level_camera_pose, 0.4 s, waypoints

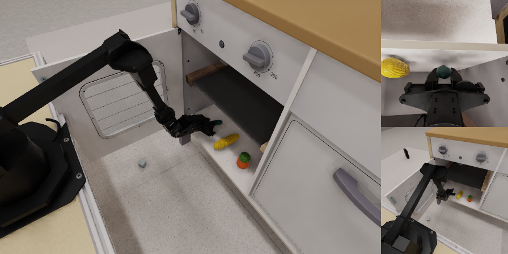R 63 557 486, 66 50 56, -64 -1 76, 21. Camera 742, 0 76 65, 100 0 0
R516639372566550556436499576021

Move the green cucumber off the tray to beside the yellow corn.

R516641372566550556435500576016
